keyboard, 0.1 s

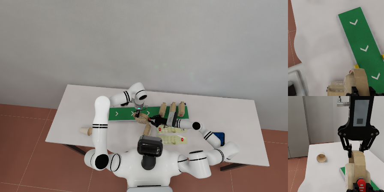R 27 1124 437, -86 41 30, 33 0 94, 17. L -60 1094 468, -8 100 3, 33 0 94, 22. Camera 1398, -2 87 49, 100 2 0

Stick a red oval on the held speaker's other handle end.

R> a1 x7 L> x22
